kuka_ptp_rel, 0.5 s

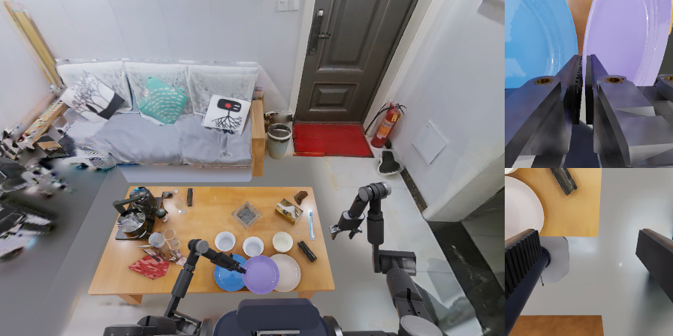R joints -43 68 85 -103 34 149 15, 453 -386 368, -4 -2 -100, 2 -100 2, 75. L joints -98 -99 110 -92 -38 93 -17, 402 80 86, -12 -68 -72, -11 -71 69, 3. Camera -50 61 1423, 67 -3 -74, -2 -100 2

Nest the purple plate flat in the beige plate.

L: PTP_REL {A1 -5.20, A2 -5.63, A3 13.25, A4 12.69, A5 4.37, A6 -12.12, A7 -8.24}
L: GRIP(0.0)
